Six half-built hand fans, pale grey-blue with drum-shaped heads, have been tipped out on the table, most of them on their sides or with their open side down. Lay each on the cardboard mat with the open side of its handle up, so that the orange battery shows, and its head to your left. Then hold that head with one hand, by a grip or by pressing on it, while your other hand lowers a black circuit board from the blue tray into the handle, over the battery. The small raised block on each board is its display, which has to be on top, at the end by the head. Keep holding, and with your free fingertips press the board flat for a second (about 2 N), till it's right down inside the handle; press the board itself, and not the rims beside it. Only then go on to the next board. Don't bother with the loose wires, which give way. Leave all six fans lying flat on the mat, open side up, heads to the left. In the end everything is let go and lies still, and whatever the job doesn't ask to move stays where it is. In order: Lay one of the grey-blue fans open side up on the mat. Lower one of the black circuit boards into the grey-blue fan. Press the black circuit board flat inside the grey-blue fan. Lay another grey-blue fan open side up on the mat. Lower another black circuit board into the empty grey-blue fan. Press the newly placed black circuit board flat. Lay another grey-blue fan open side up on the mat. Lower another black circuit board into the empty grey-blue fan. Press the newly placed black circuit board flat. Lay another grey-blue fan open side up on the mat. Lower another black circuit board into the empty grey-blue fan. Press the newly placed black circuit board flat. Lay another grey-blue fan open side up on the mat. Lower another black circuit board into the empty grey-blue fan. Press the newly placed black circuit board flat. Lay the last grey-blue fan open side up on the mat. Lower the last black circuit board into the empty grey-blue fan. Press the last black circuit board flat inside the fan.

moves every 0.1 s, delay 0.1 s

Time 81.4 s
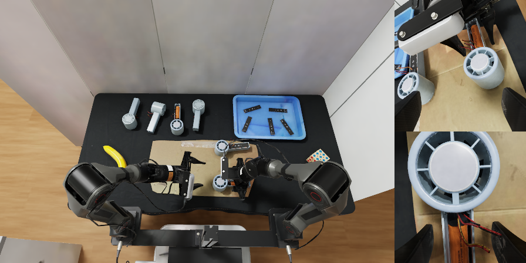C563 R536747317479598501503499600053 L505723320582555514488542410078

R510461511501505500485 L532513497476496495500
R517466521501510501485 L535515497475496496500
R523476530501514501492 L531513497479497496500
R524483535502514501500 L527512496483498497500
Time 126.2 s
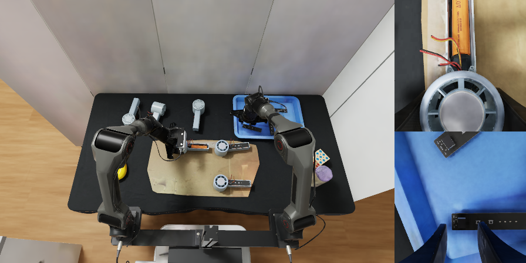C563 R555744388505599514597499475028 L482747359551586499496501400059

R503480498501480504500 L501502499
R506485498501478504500 L501501499
R507489497502477504500 L501502499
R506490497502477505500 L501502499
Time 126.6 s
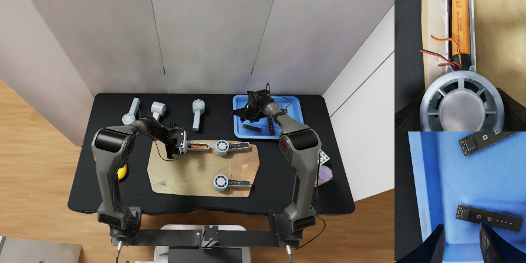C563 R554739387497599515600503498030 L482747359551586499496501400059

R505490498504477505500
R505491499504477505500 L501502499
R505492500505477505500 L501501499
R506494500505477505500 L501502499
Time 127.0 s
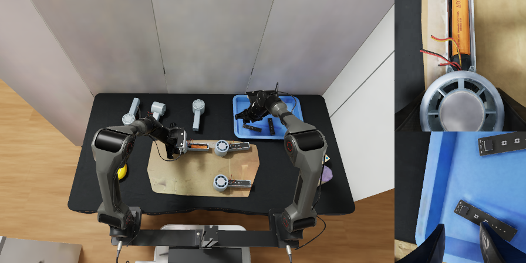C563 R555738386489598514597508522030 L482747359551586499496501400059

R506495500506477504500 L501502499
R507495499506477504500 L500502499
R507496499507477505500 L501502499
R508497499507477505500 L501502499
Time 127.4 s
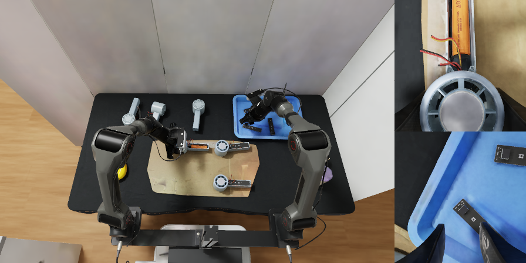C563 R557738386479597513585512551030 L482747359551586499496501400059

R508498499508478505500 L501502499
R509500499508478505500 L501502499
R510501498508478505500 L501502499
R512503498509478505500 L501501499
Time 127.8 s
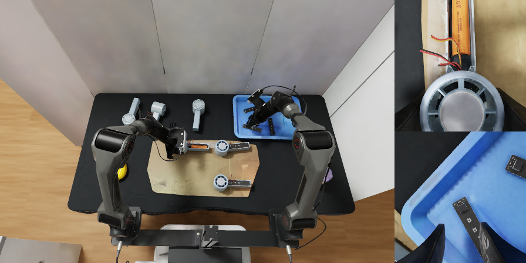C563 R559739385470595513570512570030 L482747359551586499496501400059

R513506496509478506500 L501502499
R513509495508480506500 L501502499
R512509495507483505500
R510507495506486504500 L501502499
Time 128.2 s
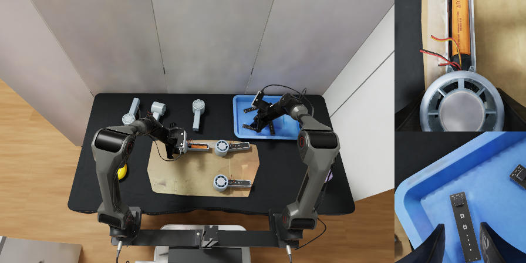C563 R563741385460591514547507588030 L482747359551586499496501400059

R507504496504492503500 L501502499
R506503496503494503500 L501502499
R507504496503495503500 L501502499
R508505495503494503500 L501502499
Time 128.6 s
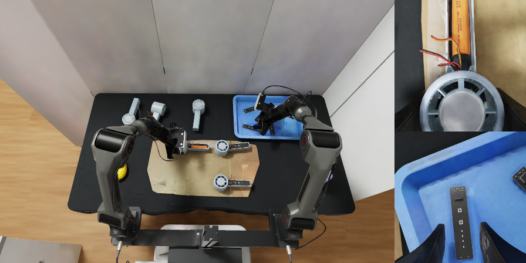C563 R565743385456589514535502593030 L482747359551586499496501400059

R509505495503494504500 L501502499
R507503496502496503500 L501502499
R505502496501497503500 L501502499
R502501495 L501502499
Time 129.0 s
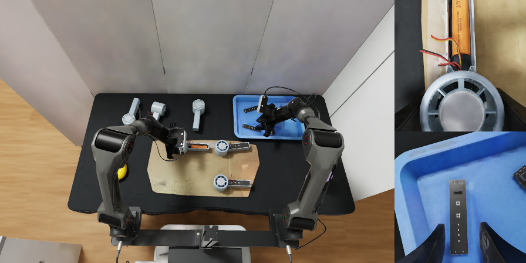C563 R567744385453587515529499596030 L482747359551586499496501400059

R500500495 L500502499
R500500494 L500502499
R500500494498501502500 L501502499
R500500494498501502500 L501502499
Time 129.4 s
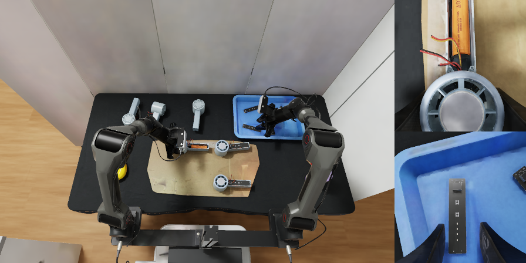C563 R568744385453587515527498596030 L482747359551586499496501400059

R500499496 L501501499
R500498498 L501502499
R500498499 L501502499
L501502499
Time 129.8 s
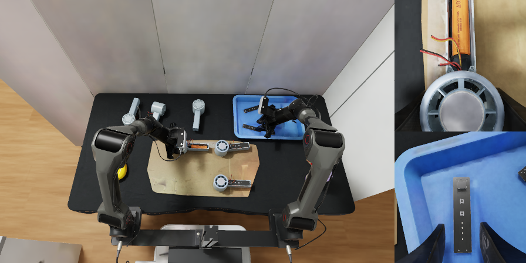C563 R568745383452586514528500596030 L482747359551586499496501400059

L500502499
R500498501 L501502499
R500498501 L501502499
L501502499
R500498501 L501502499
L501502499
L501501499
L501502499
L501502499
R499506501 L501502499
R498511502500501500500 L500502499
R497514503 L501501499
R498516502500501500500 L501502499
R499517501 L501502499
